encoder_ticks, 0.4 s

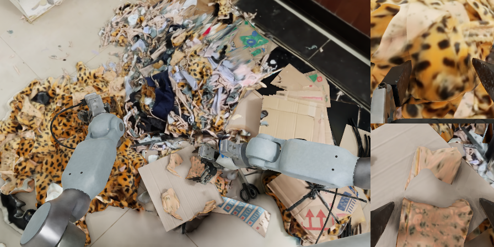R joints -27 50 -53 82 37 -13 -18, 391 6 95, 18 67 -72, 94 -34 -7, 100. L joints 25 -66 25 -46 -67 17 -35, 689 326 93, 64 29 -71, 25 -95 -16, 71. Camera 119 82 1181, 37 -8 -93, -20 -98 0
1744,2622,1440,2984,2473,1902,1842,100,2331,1295,2335,1523,1289,2241,1650,71

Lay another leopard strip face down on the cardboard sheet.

1744,2622,1440,2984,2473,1902,1842,101,2332,1295,2335,1524,1289,2241,1651,44
